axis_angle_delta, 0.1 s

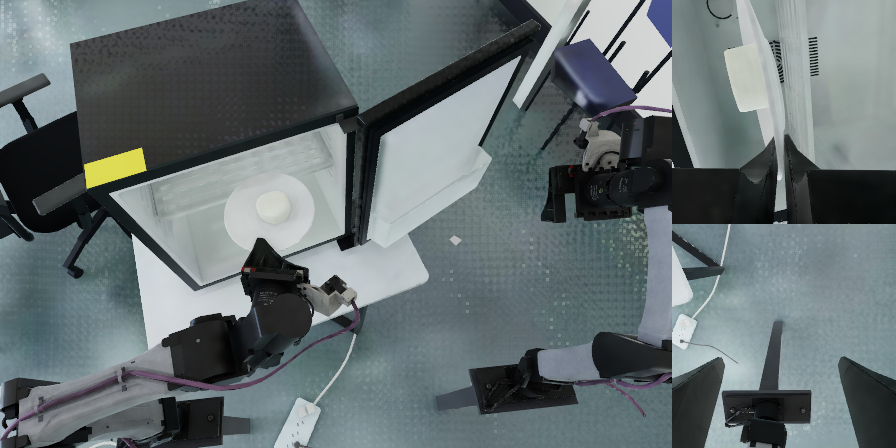R 278 -446 312, 48 0 -88, -2 -100 -1, 87. L 235 134 379, 95 -19 -24, -24 4 -97, 4. Camera -46 41 965, 46 -5 -88, -10 -99 0

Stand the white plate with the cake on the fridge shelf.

right position: 0.0 0.0 0.0
left position: 3.5 1.0 0.8; rotation: 0.36 0.40 -0.84 3.0; gripper: 0.0
